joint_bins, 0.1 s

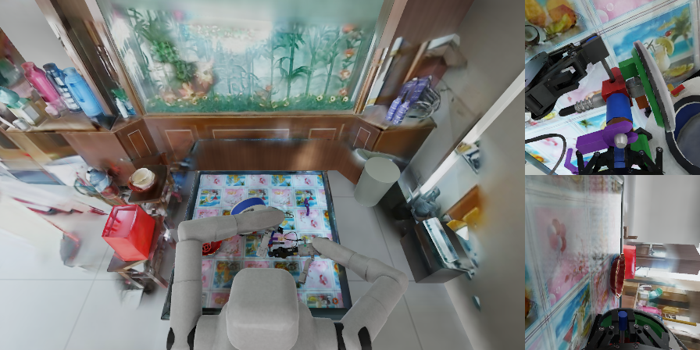R joints 64 48 -102 -81 -50 -40 -32, 368 -30 102, -4 96 -28, -2 27 96, 10. L joints -101 7 111 -77 19 -34 -57, 477 -44 137, 26 -9 -96, 35 94 0, 11. Camera -72 14 1237, 64 0 -77, 2 -100 1

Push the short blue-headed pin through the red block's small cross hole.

128 127 128 129 128 127 127 0 128 128 128 128 128 128 128 0
